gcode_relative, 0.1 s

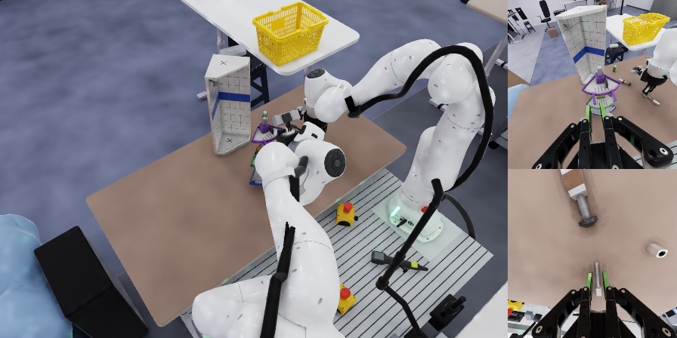R 406 -283 29, -16 -7 -99, 39 -92 0, 25. L 322 55 307, 79 -12 -60, -15 -99 1, 23. Camera -274 578 1171, 50 -38 -78, -60 -80 0

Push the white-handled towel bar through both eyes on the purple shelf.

T1 G91 G1 X-0.3 Y-0.3 Z-1.5 A0.0 B0.0 C0.0 S25.9
T2 G91 G1 X0.0 Y0.0 Z0.0 A0.0 B0.0 C0.0 S23.4
